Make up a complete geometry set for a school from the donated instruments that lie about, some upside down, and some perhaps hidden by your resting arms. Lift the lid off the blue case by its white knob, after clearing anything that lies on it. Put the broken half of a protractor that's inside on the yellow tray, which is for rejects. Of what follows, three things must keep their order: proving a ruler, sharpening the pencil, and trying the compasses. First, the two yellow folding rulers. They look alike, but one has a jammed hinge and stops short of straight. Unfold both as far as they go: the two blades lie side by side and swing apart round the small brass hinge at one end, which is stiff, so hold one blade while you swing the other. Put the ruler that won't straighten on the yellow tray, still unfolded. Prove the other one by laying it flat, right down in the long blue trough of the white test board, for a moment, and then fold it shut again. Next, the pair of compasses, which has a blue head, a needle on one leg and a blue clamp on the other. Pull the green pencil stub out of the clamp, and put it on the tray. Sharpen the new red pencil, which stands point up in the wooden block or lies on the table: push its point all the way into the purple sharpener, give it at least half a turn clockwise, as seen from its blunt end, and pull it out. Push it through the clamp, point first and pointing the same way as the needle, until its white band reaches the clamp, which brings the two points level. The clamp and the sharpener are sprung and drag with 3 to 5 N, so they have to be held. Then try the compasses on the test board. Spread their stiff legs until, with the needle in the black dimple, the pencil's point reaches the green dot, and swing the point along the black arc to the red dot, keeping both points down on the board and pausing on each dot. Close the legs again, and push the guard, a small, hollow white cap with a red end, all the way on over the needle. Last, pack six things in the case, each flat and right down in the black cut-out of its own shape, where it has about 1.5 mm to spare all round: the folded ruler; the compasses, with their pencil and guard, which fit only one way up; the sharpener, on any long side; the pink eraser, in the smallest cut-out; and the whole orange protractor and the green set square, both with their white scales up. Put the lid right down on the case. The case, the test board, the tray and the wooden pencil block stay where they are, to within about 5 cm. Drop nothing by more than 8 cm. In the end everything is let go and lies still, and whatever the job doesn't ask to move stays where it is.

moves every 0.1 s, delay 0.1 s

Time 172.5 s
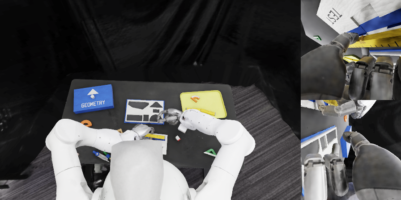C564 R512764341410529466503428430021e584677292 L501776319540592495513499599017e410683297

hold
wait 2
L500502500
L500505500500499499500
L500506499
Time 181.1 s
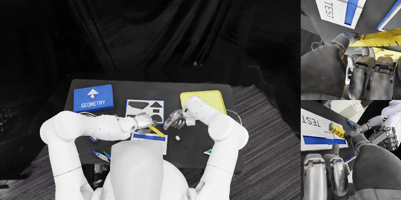C564 R522760326436520426503404472024e575672296 L502760327532595501557480580017e418660298

L500496503502503501500
L501496503502502501500
L501497502501502500500
L500497502501503500500
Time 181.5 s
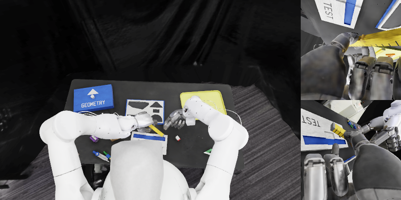C564 R522760326436520426503404472024e575672296 L502758328531595502560479577017e418659298

L500496503502503500500
L501496503502502500500
L501498502
hold
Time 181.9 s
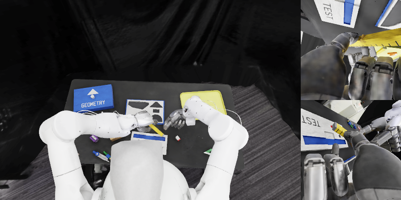C564 R522760326436520426503404472024e575672296 L502757329531595502563478574017e418658297

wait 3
R497501497500501500494
R495502494500501500494
R495502494
R496501495
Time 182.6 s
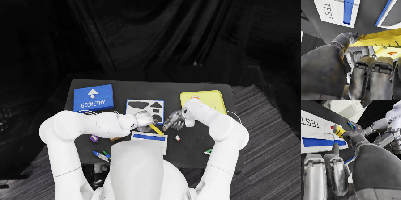C564 R521760324435519426503404472021e576672296 L502757329531595503563477574017e418658297

R496501496
R498501498
R498501498
R497501497
